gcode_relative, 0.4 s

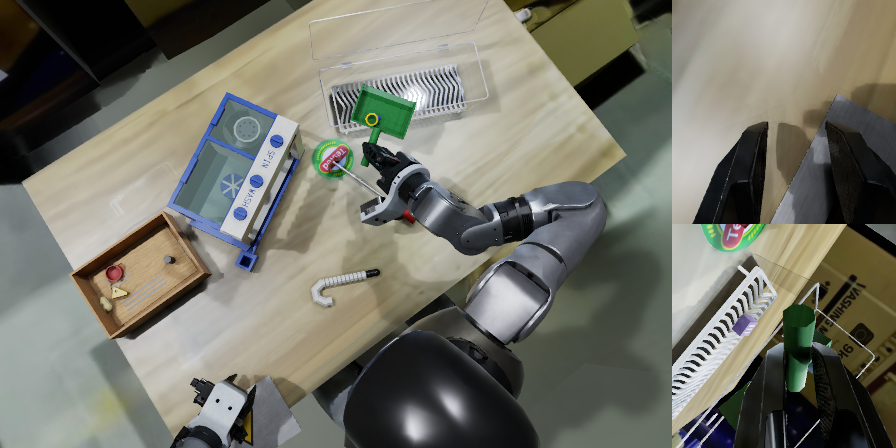R 261 -231 105, 85 -20 -49, 52 42 74, 13. L 176 183 30, 12 -60 -79, -98 -19 0, 31. Camera 149 -13 835, 10 -12 -99, -76 -65 0

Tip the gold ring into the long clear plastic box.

T1 G91 G1 X12.8 Y-41.0 Z2.3 A2.0 B3.2 C-10.9 S0.0
T2 G91 G1 X0.0 Y0.0 Z0.0 A0.0 B0.0 C0.0 S32.3
